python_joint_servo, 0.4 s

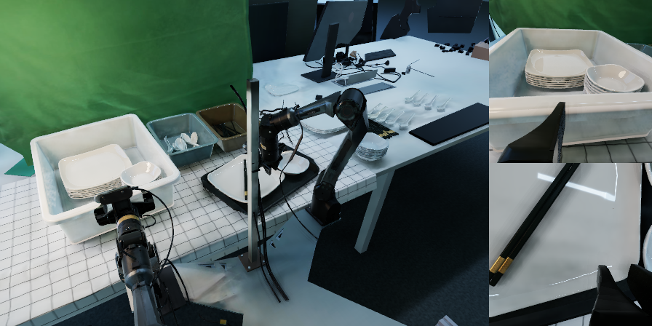R joints 38 77 -41 -19 58 36, 202 -220 78, 18 -21 -96, 19 -95 25, 28. L joints -5 0 0 0 15 -3, 183 289 159, 98 -7 -19, -6 -100 4, 100. Camera -569 300 772, 72 -38 -59, -47 -88 0
right.servo_j([0.662, 1.341, -0.712, -0.340, 1.017, 0.629])
right.gripper.move(0.028)
left.servo_j([-0.086, -0.007, -0.007, 0.001, 0.269, -0.052])
left.gripper.move(0.100)

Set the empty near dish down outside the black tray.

right.servo_j([0.780, 0.958, -0.365, -0.670, 1.001, 0.286])
right.gripper.move(0.027)
